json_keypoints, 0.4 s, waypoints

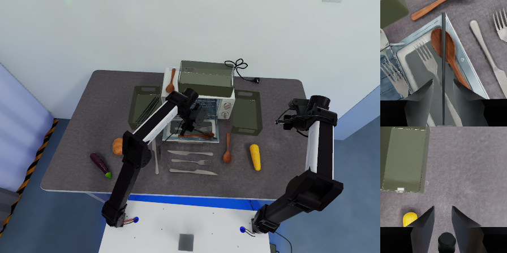R 390 -421 208, 49 0 -87, -2 -100 0, 24. L 417 -16 109, 5 -39 -92, -88 42 -23, 29. Camera -90 8 939, 52 0 -85, 4 -100 2
{"right": {"points": [331.8, -420.4, 312.9, 390.4, -399.0, 208.0, 389.7, -442.9, 207.9]}, "left": {"points": [410.8, 30.4, 219.7, 395.3, -6.0, 103.8, 438.5, -26.6, 114.9]}}

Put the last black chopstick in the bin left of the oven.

{"right": {"points": [331.8, -420.2, 312.9, 390.3, -398.7, 208.0, 389.5, -442.8, 207.8]}, "left": {"points": [417.1, 16.8, 171.1, 403.2, -20.7, 56.0, 439.9, -39.7, 65.5]}}
